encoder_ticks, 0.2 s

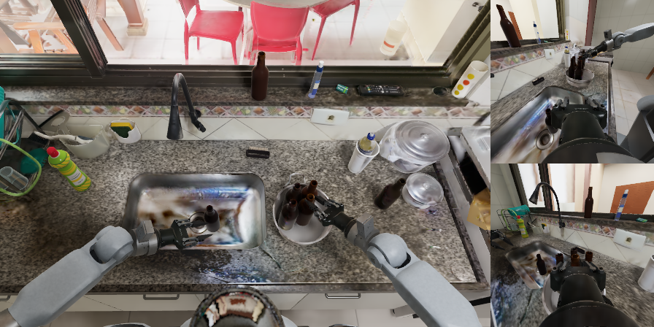R joints -151 10 94 127 72 -7 -10, 449 -240 195, 74 56 -38, 60 -80 0, 27. L joints 139 -6 -83 -131 -62 15 28, 350 103 173, 34 -80 -49, -92 -39 0, 40. Camera 0 -4 1151, 52 -2 -85, -1 -100 1
331,2165,3118,3487,2862,1971,1933,27,3631,1979,1108,562,1340,2215,2366,40

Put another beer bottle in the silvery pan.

326,2161,3111,3484,2857,1979,1936,0,3631,1979,1108,562,1340,2215,2366,41
